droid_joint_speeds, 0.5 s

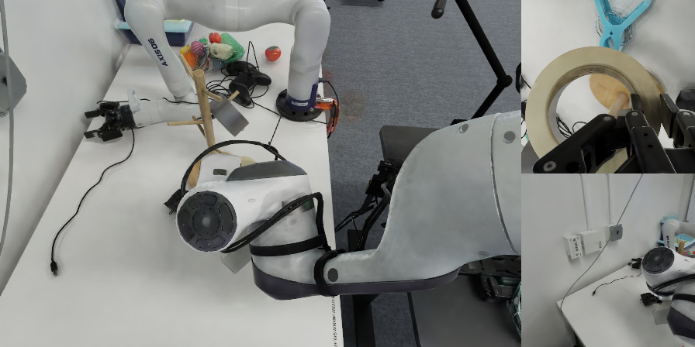R joints 66 51 -55 -113 7 139 58, 601 41 149, 8 -58 -81, 68 62 -38, 21. Camera 498 408 752, 5 -59 -80, -100 -8 0

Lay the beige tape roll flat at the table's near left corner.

[-0.23, -0.16, 0.27, 0.08, 0.28, -0.17, -0.11, 1.00]
